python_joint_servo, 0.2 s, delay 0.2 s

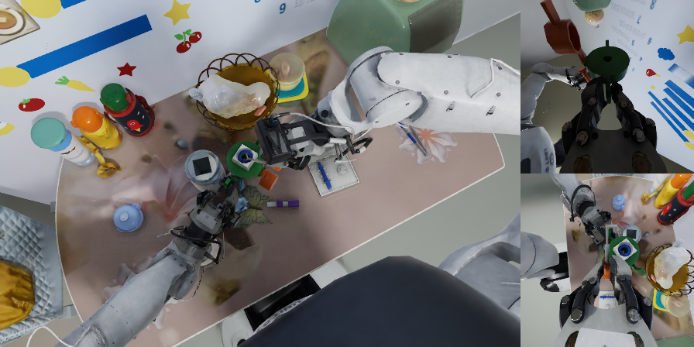R joints 53 -19 -45 -121 7 -32 36, 356 -132 325, 15 72 -68, 97 -23 -3, 10. L joints 20 -56 24 -93 -152 -7 -55, 379 -50 246, 37 -88 29, 92 39 0, 8. Camera 213 -20 914, 22 -14 -97, -54 -84 0
right.servo_j([0.924, -0.329, -0.779, -2.116, 0.123, -0.553, 0.635])
right.gripper.move(0.010)
left.servo_j([0.355, -0.972, 0.420, -1.632, -2.655, -0.125, -0.964])
left.gripper.move(0.008)

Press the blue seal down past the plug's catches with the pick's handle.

right.servo_j([0.849, -0.352, -0.738, -2.040, 0.088, -0.593, 0.401])
right.gripper.move(0.000)
left.servo_j([0.351, -0.972, 0.407, -1.615, -2.669, -0.063, -0.994])
left.gripper.move(0.000)
